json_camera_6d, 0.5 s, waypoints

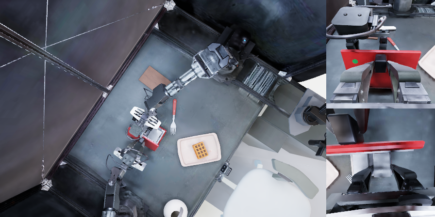R -104 88 1105, -25 47 85, -84 -53 5, 53. L -106 157 1010, 44 -71 54, 86 50 -5, 22. Camera 1182, -1 -7 -100
{"right": {"position": [-0.104, 0.088, 1.105], "rotation": [-0.475, 0.705, -0.527, -0.844, -0.534, 0.047], "gripper": 0.053}, "left": {"position": [-0.106, 0.157, 1.010], "rotation": [0.239, -0.487, -0.840, 0.863, 0.503, -0.046], "gripper": 0.022}}

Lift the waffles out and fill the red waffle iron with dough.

{"right": {"position": [-0.107, 0.093, 1.113], "rotation": [-0.473, 0.706, -0.527, -0.847, -0.530, 0.050], "gripper": 0.013}, "left": {"position": [-0.107, 0.158, 1.012], "rotation": [0.251, -0.494, -0.832, 0.862, 0.505, -0.040], "gripper": 0.000}}
